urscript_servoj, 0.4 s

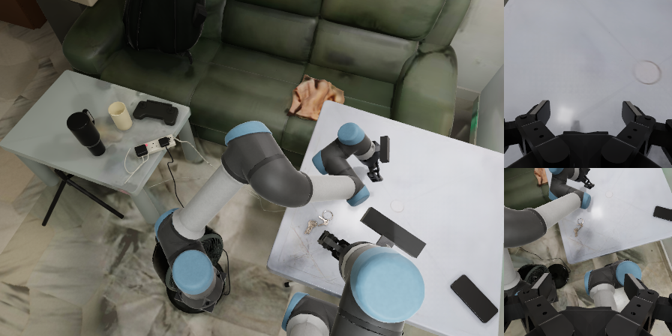R joints -181 -132 63 -43 -90 17, 44 -117 945, 37 0 -93, -27 -96 -11, 85. L joints -222 -49 92 -165 -106 33, 617 -226 363, 19 -55 -81, -98 -19 -10, 85. Camera -197 -6 1645, 45 16 -88, 34 -94 0
servoj([-3.1509, -2.3037, 1.1008, -0.7511, -1.5685, 0.2899]) # right
rq_move(0) # right
servoj([-3.8829, -0.8603, 1.6067, -2.8818, -1.8547, 0.5815]) # left
rq_move(1) # left

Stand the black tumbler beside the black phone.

servoj([-3.6702, -1.0128, 1.9171, -3.1319, -1.8158, 0.4910]) # left
